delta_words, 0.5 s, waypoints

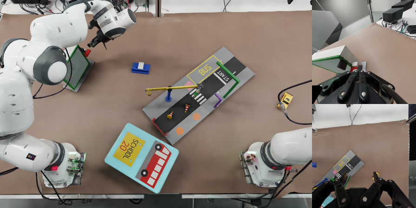R 595 587 656, 1 100 2, 100 -1 -6, 84. L -393 901 696, -80 60 0, 26 35 90, 0. Camera 1045, -1 94 34, 100 1 0

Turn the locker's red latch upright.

L left 12 down 33 near 4 cw 1 tipright 1
